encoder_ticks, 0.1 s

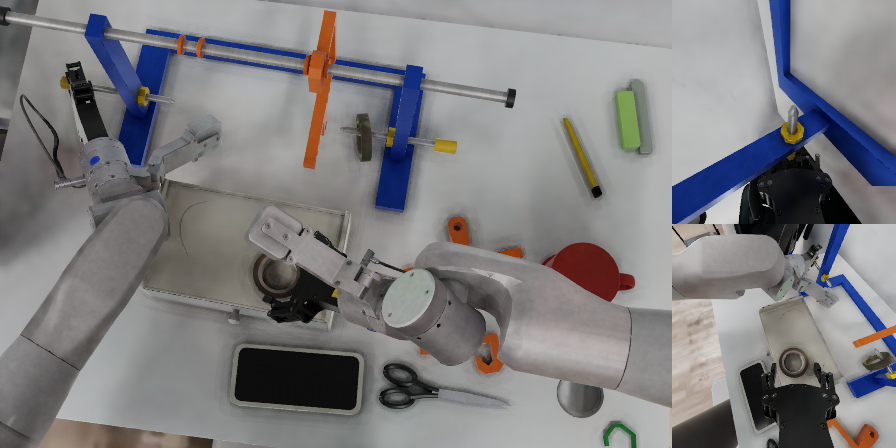R joints 66 31 -90 -118 85 45 -26, 320 90 123, 24 60 -77, 93 -37 0, 70. L joints -10 34 26 -91 74 49 -36, 542 408 60, 77 51 -38, -46 3 -89, 17. Camera 129 14 1100, 25 3 -97, 13 -99 0
2799,2402,1029,711,3013,2556,1755,70,1931,2435,2342,1016,2889,2605,1640,17

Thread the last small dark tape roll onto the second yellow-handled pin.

2799,2402,1029,711,3013,2556,1755,70,1934,2423,2336,1013,2910,2601,1622,0
